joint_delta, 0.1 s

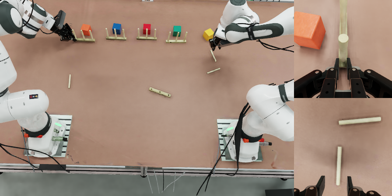R joints -57 36 68 -129 -49 132 -153, 514 -430 78, -1 -2 -100, -29 96 -2, 40. L joints 15 39 -8 -107 -44 128 131, 602 470 22, -2 -62 -79, -100 0 3, 17. Camera -315 0 1169, 40 -1 -91, 2 -100 2

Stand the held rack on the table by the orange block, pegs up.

R505510495507491510508501 L504521494520493501516483
